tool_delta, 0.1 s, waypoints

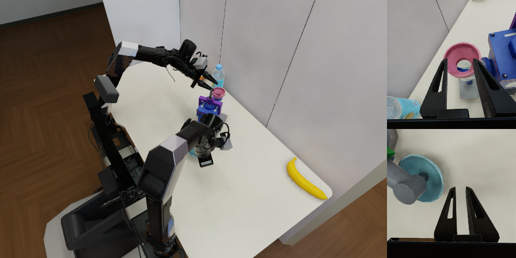R 44 748 474, 13 96 26, 23 22 -95, 16. L 84 629 762, 84 43 -33, -46 24 -86, 35. Camera 831, 0 77 64, 100 0 0

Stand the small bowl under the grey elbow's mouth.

R519528502497506477501 L502501481500500499501
